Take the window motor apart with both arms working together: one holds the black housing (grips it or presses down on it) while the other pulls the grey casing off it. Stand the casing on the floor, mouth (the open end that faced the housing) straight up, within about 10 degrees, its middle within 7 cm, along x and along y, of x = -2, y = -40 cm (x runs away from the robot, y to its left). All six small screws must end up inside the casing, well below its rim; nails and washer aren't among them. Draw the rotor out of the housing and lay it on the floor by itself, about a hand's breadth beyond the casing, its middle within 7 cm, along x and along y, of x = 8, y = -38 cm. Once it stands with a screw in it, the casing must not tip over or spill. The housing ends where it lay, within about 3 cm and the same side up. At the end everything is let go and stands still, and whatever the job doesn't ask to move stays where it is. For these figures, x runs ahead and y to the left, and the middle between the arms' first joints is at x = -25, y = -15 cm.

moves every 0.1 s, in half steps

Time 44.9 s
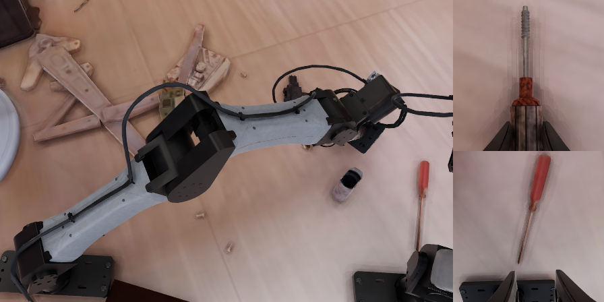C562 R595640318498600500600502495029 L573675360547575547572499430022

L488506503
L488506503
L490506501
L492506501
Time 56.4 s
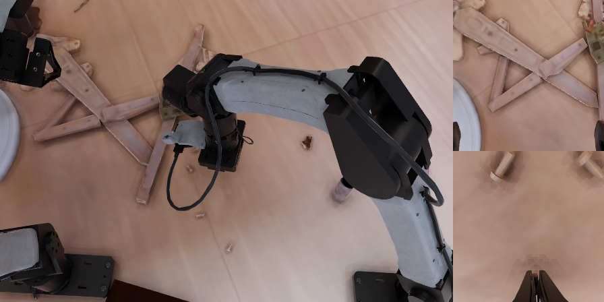C562 R500672335505600495524504597006 L422617352511588547597500476097

R558418498509520511495
R574434495507524508495
R580446494504526506495
R578450494507524508495
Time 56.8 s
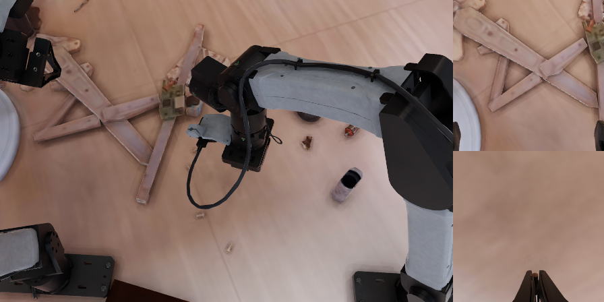C562 R513665331505600495534503594006 L422617352511588547597500476097

R574448495507524508495
R572448497509524507495
R574450497509524507495
R578454492507524508495
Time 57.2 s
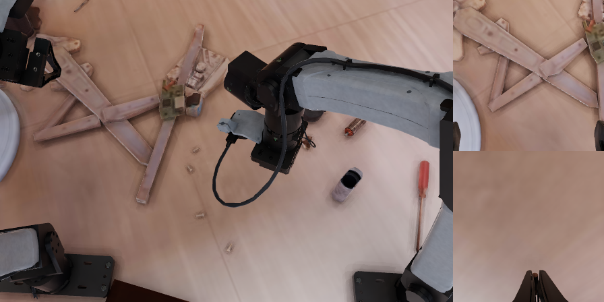C562 R525661329503600495545503589006 L422617352511588547597500476097

R578456492507524508495
R580460490506522506495
R579464486506522506495
R581470486504522504495
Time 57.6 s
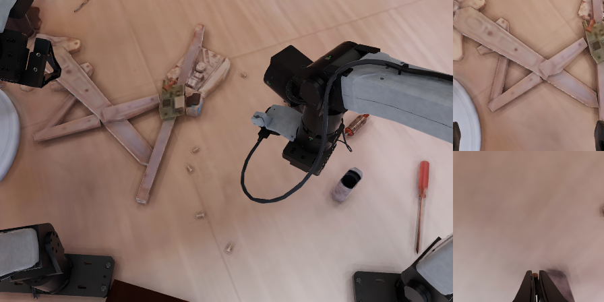C562 R538657327501600497555502583006 L422618352511588547597500476097

R579472486504520504495
R556476492504514504495
R547478491504510504495
R544482493504508504495
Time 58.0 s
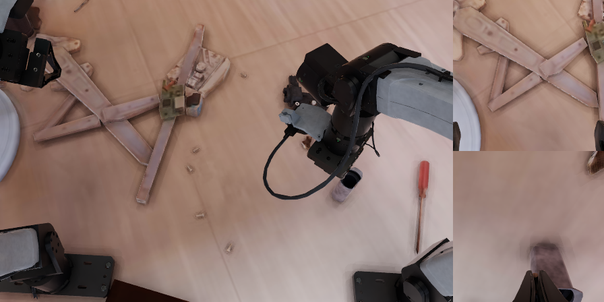C562 R547656325501600497563502578006 L422618352511588547597500476097

R545482491504510504495
R540482493504508504495
R532486494504504504495
R526492494504502504495
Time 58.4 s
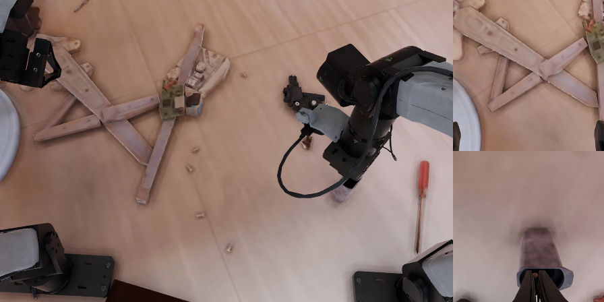C562 R553656324501600496567502575006 L422618352511588547597500476097

R522496494504502502495
R520496497
R518494499506502504495
R518494503506502504495
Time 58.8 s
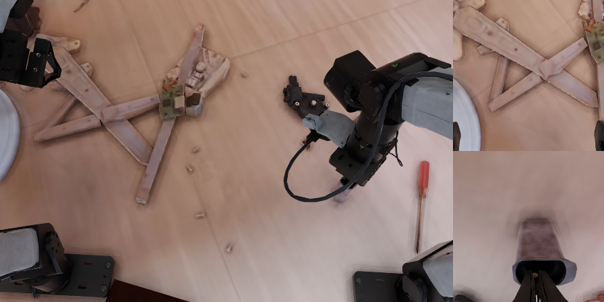C562 R556657322502600495568503573006 L422618352511588547597500476097

R514492505508502503495
R509490507508500503495
R506486506508500503495
R505484508508500503495
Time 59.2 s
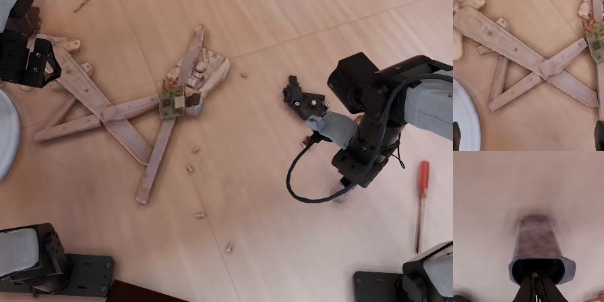C562 R557658321502600495568503573006 L422618352511588547597500476097

R505486508508500503495
R505486508508500503495
R502488506506500504495
R502494504
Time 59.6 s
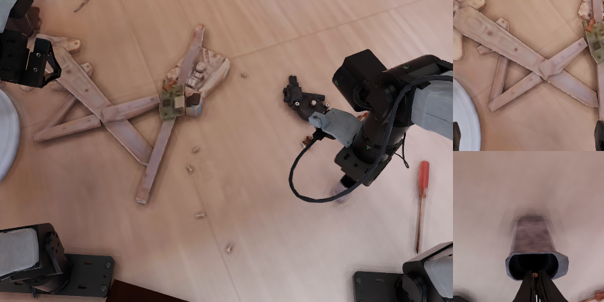C562 R557656322500600498568502573006 L422618352511588547597500476097

hold
hold
hold
hold
R500508500
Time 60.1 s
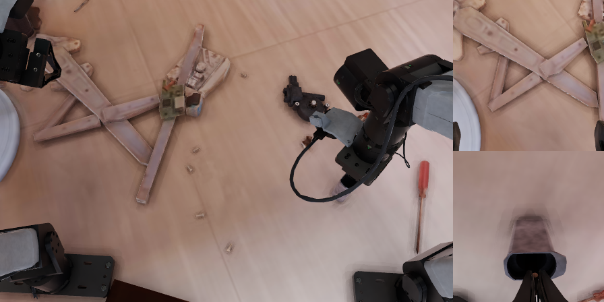C562 R557656323500600498568501573006 L422618352511588547597500476097

R502516500500502500495
R502522498
R502522498
R502514496
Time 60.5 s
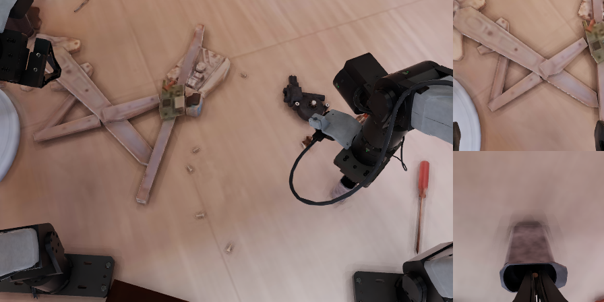C562 R557659323499600500568501573006 L422618352511588547597500476097

R502510496
R502508496496502498514
R502506496496502498508
R502506498
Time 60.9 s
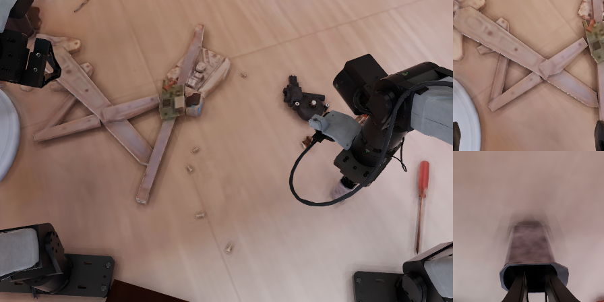C562 R557659323499600499568501573015 L422618352511588547597500476097

R502506498
R502506498
R502506498
R502504498
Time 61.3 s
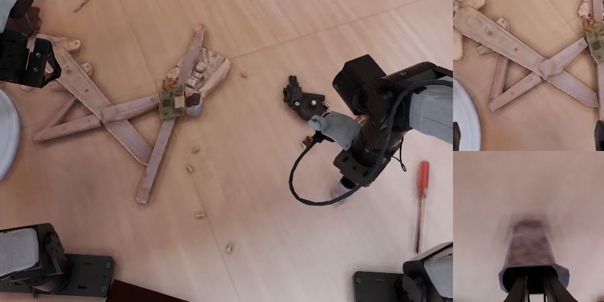C562 R557660323500600498569501573014 L422618352511588547597500476097

R490480499
R480456501500502500500
R451458512502506502509
R421468524508506503509
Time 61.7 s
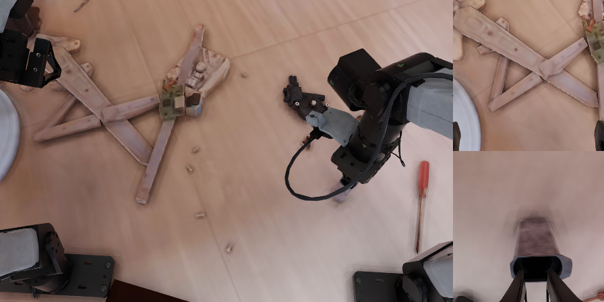C562 R554656322501600496569502572020 L422618352511588547597500476097

R409486519504508502512
R409490519504512502508
R407492523506514504506
R406492525506514506500
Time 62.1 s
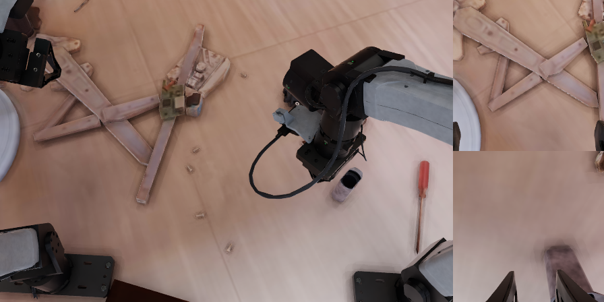C562 R541657324502600496571502570031 L422618352511588547597500476097

R403494523506514506500
R403496523506512506500
R403496521504512504500
R403496521504512504500
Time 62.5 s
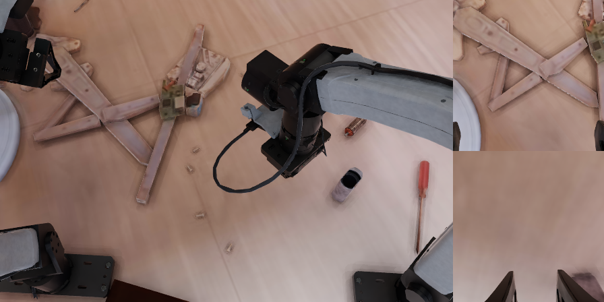C562 R527659327502600496574501567031 L422618352511588547597500476097

R403498521504512506500
R405498517504510504500
R403498517504510504500
R403500515502510504500
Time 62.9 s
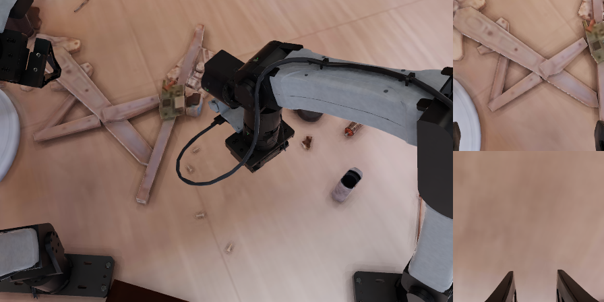C562 R513661331501600498577500563031 L422618352511588547597500476097

R405500513502510504500
R407502511502510504500
R405500511502510504500
R404500509500508504500
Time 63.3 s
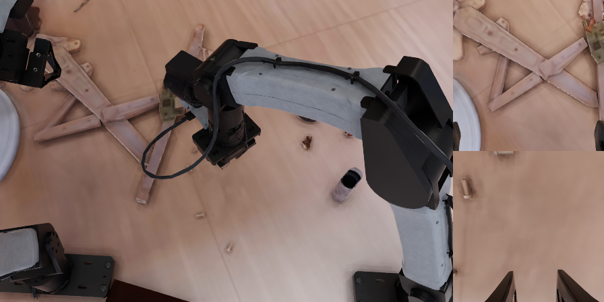C562 R499663333501600498580500560031 L422618352511588547597500476097

R405502511500508504500
R404504509502508504500
R414516506502508504500
R428524501502506504500
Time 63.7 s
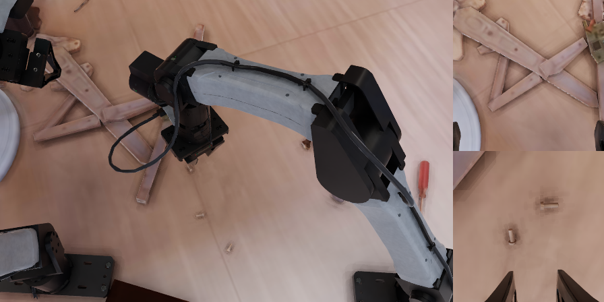C562 R486666336500600499582500557031 L422618352511588547597500476097

R452520497
R470520494
R479520493
R483522491
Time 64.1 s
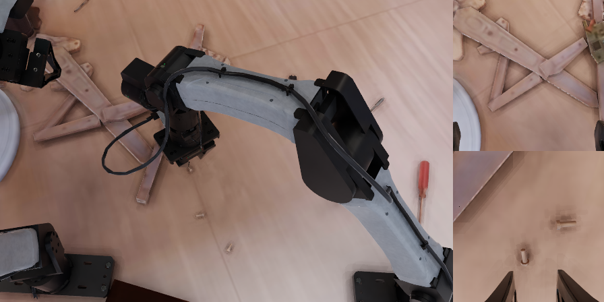C562 R482669337500600499584501555031 L422618352511588547597500476097

R487528489
R493526484
R493524484
R491526487
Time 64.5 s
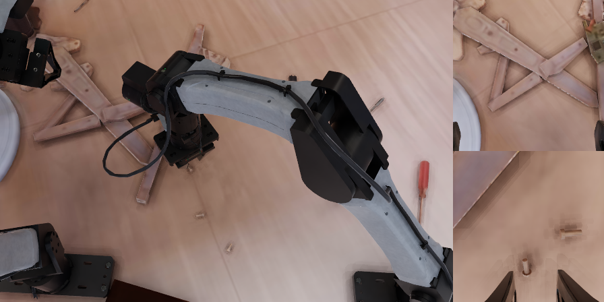C562 R482672337499600499584501555031 L422618352511588547597500476097

R493528486
R493530484
R493528484
R493520484
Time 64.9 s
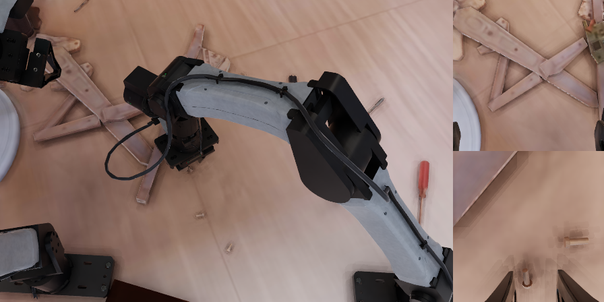C562 R482674337500600499584501555031 L422618352511588547597500476097

R493516484
R493512486
R491510487
R491510487
R491510487
R491508489
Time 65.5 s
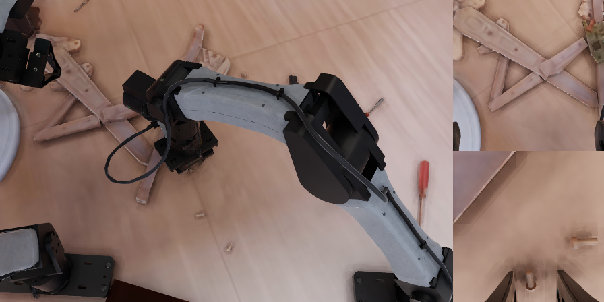C562 R482676336500600499583500555031 L422618352511588547597500476097

R493504492
hold
hold
hold
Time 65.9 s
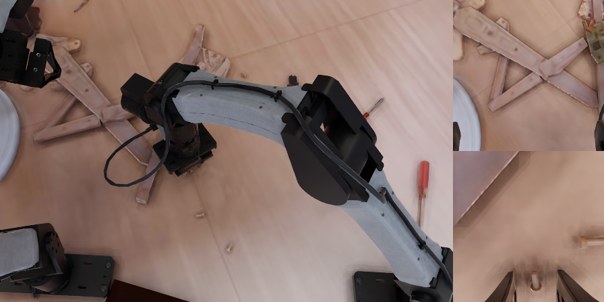C562 R482676335501600499583500556031 L422618352511588547597500476097

R498500502500500500469
R498500502500500500469
R500500502500500500491
R500500502500500500495
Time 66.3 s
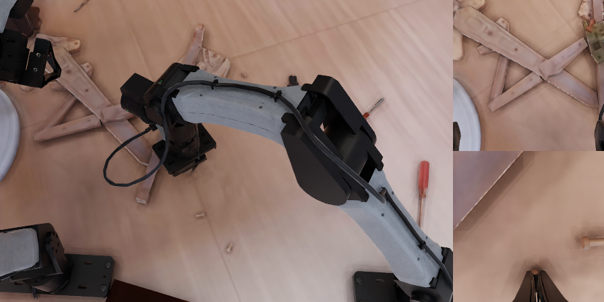C562 R481676335500600498583501556006 L422618352511588547597500476097

R500500502500500500495
R500500502500500500495
R500472502
R502444502
R516428501
R528424500504498506495
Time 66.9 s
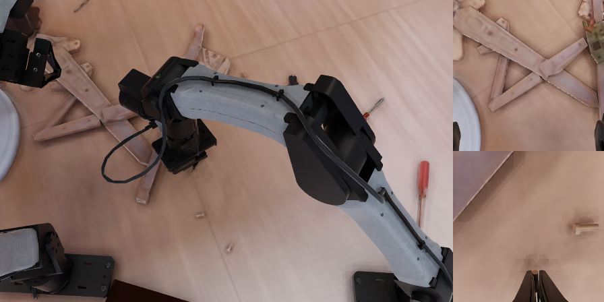C562 R482673334503600497583500556006 L422618352511588547597500476097

R554428496504496506495
R572426493505492508495
R580430494505492508495
R582440498505492508495
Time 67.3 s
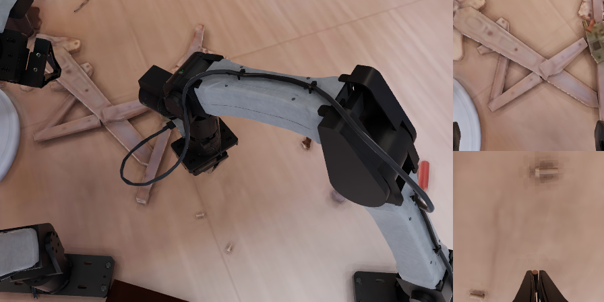C562 R493667331504600496582499557006 L422618352511588547597500476097

R584448496505490508495
R584452494505488508495
R584452494505488508495
R582452492507488508495
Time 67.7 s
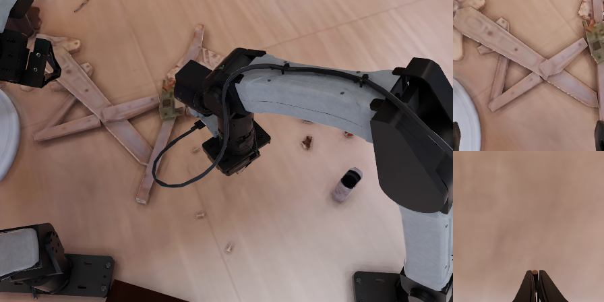C562 R507664329504600495580500560006 L422618352511588547597500476097

R582454492507488508495
R582456492507488508495
R584458492504488506495
R584462492504488506495
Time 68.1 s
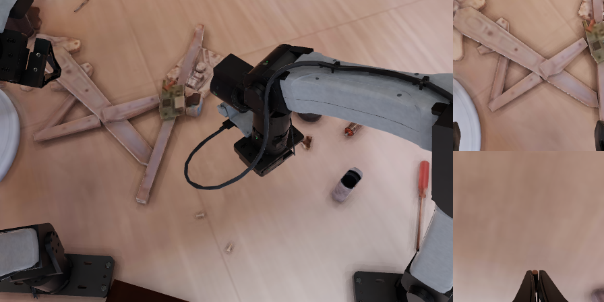C562 R520660327502600496578501563006 L422618352511588547597500476097

R585464490504488506495
R587468486504488506495
R587470486504488504495
R587472484504486504495
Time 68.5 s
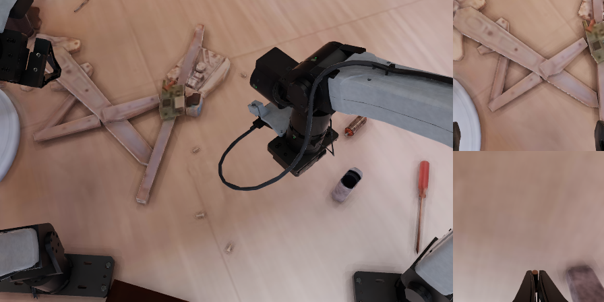C562 R533656326501600497576502565006 L422618352511588547597500476097

R589476482504486504495
R587480480502486502495
R561484484502488502495
R553488486502488502495
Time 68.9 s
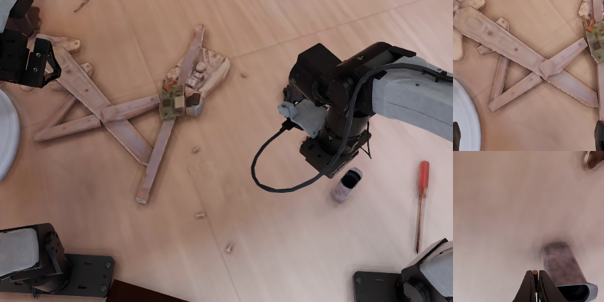C562 R544655324500600497574502568006 L422618352511588547597500476097

R551490484502488502495
R553488484504490502495
R545488487504490502495
R539494485502492500495
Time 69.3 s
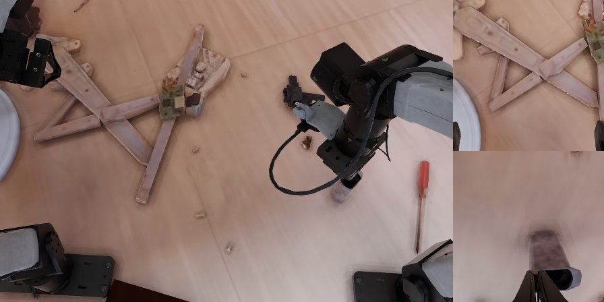C562 R550654324499600498572502570006 L422618352511588547597500476097

R533500486502492500495
R529502486502494500495
R527502488
R525502490
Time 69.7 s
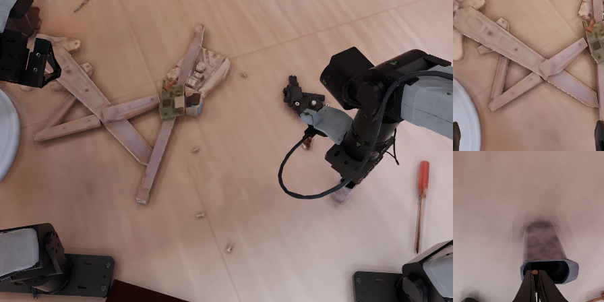C562 R554656322500600496570503571006 L422618352511588547597500476097

R526502492
R520500495504496502495
R514496497506496502495
R510494497506496504495
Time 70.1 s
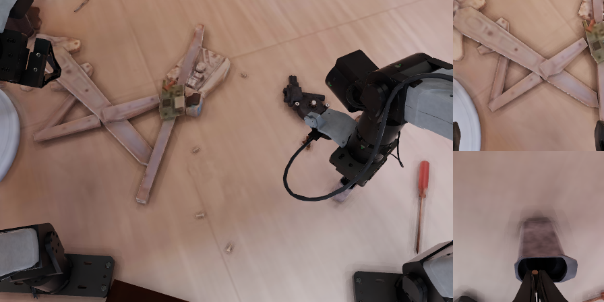C562 R555657322501600495570503572006 L422618352511588547597500476097

R510494497506498502495
R510494495506498502495
R510494497
R508494497
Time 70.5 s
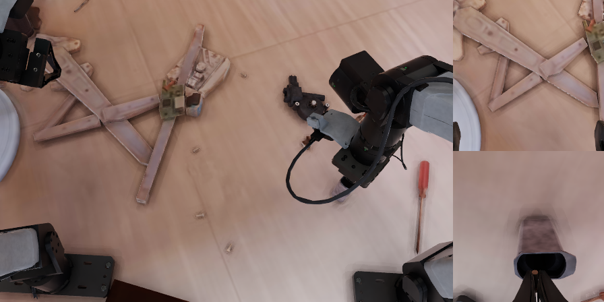C562 R556656321500600497569502572006 L422618352511588547597500476097

R506496500
hold
hold
hold
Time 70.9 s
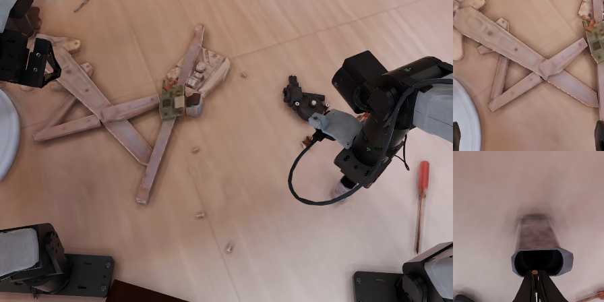C562 R556656321500600498569502572006 L422618352511588547597500476097

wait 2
R500510500
R502518500
R502522498
R502520498
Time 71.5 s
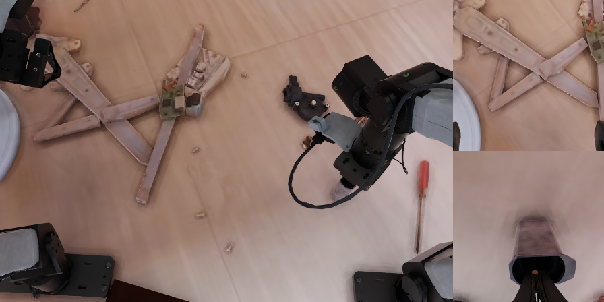C562 R557658321499600499569501572006 L422618352511588547597500476097

R500512500
R500508500
R500504500498500500514
R500504500498500500508
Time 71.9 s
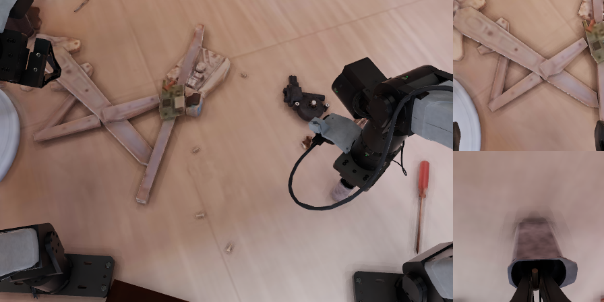C562 R557659321499600499569501572012 L422618352511588547597500476097

R500504500
R498504498
R498504498
R498504498
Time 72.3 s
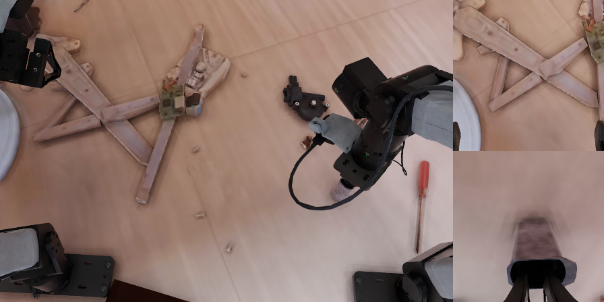C562 R557659321499600499569501572014 L422618352511588547597500476097

hold
R488482497498496500500
R476462496498490500500
R450462500500478500510
R422470506504468504510
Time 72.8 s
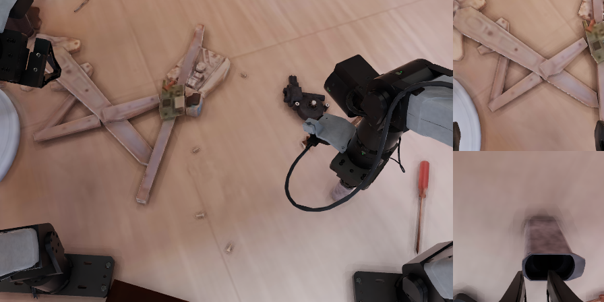C562 R553656320501600497563502577020 L422618352511588547597500476097

R412484500504466502513
R412490496502466502508
R408492499504464504505
R406494499504462504500
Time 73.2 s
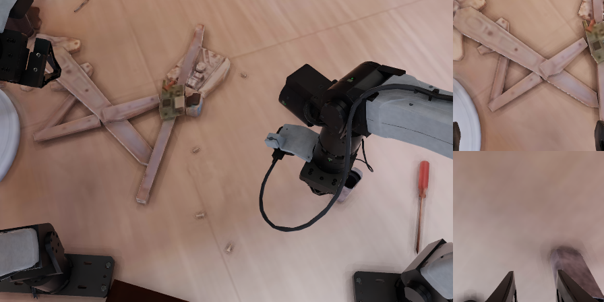C562 R540657318502600496546503589031 L422618352511588547597500476097

R406494497504460504500
R406496497504460504500
R406498497504458506500
R405498495504458506500
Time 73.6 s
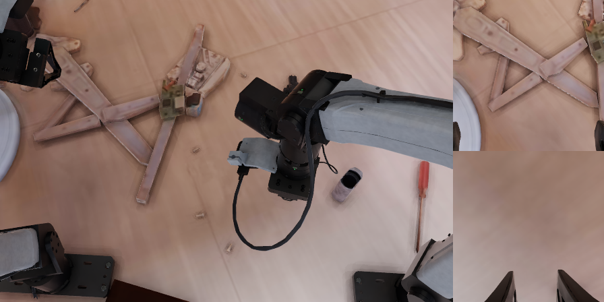C562 R526659316503600496525503597031 L422618352511588547597500476097

R405498493502458506500
R403500493502458506500
R403500491502456506500
R403500489502456506500
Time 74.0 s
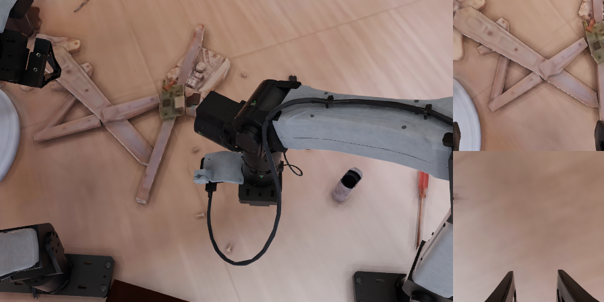C562 R513661314503600497504503600031 L422618352511588547597500476097

R403500489502456506500
R403500489502456506500
R403502487502454504500
R405502485502454504500
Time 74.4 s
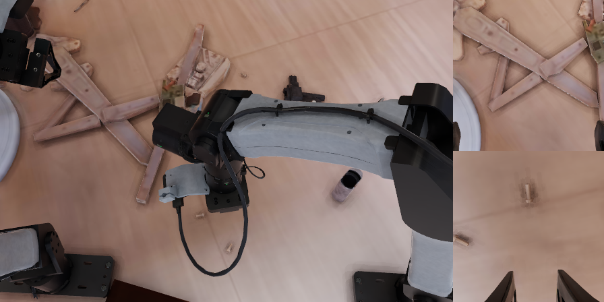C562 R498664313502600498482502598031 L422618352511588547597500476097

R417514484500458502500
R435522487500466502500
R457518489500476500500
R473520492500484500500
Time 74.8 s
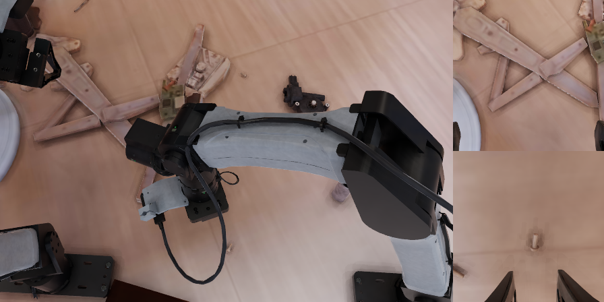C562 R490668311503600498467503594031 L422618352511588547597500476097

R476518496502490504500
R480520497502494504500
R489524493
R497522490
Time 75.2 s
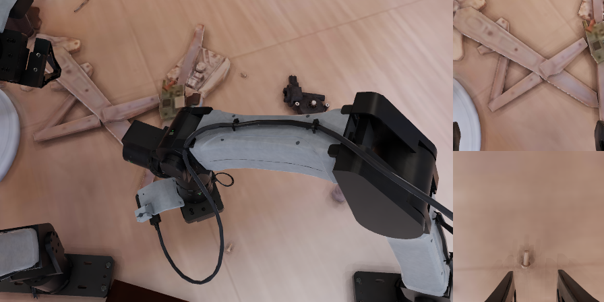C562 R488671312500600499465501594031 L422618352511588547597500476097

R499524488
R499524488
R499526488
R501526488
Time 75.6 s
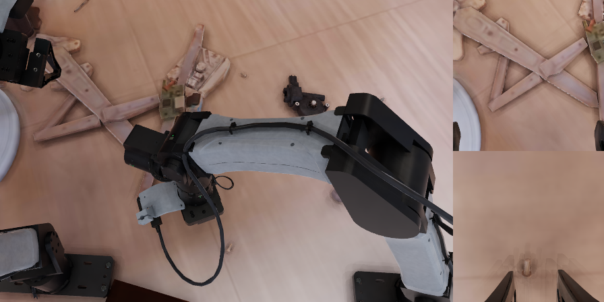C562 R488674312500600499465501594031 L422618352511588547597500476097

R499524490
R499516490
R499512490
R499508490
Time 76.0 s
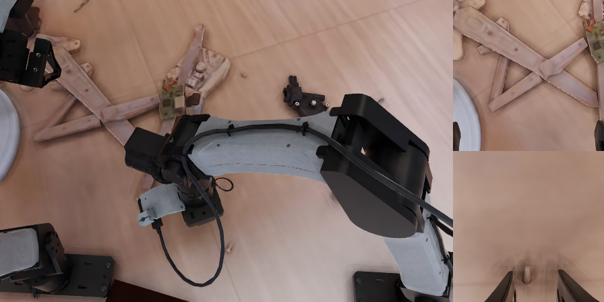C562 R488675312501600499465502594031 L422618352511588547597500476097

R499508490
R499508490
R499508490
R499508490
R500506494
hold
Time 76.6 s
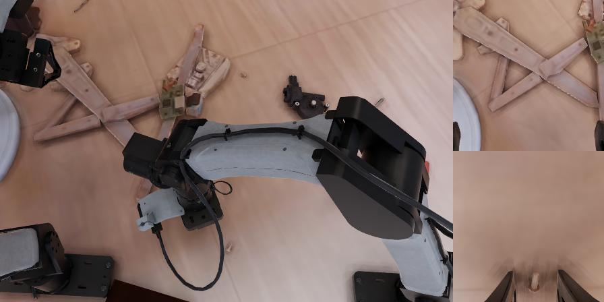C562 R488676311502600498464502593031 L422618352511588547597500476097

hold
hold
hold
R500500500500500500469
R500500500500500500469
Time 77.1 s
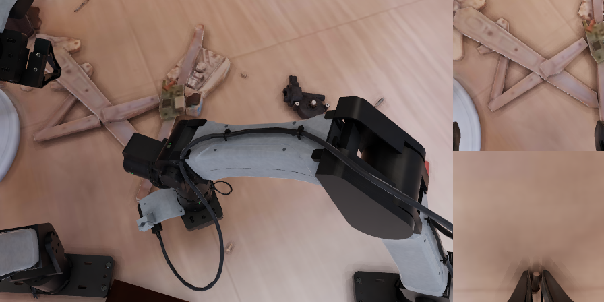C562 R488676311502600498464502593008 L422618352511588547597500476097

R500500500500500500490
R500500500500500500495
R500500500500500500495
R500500500500500500495
R500470500
R502442500
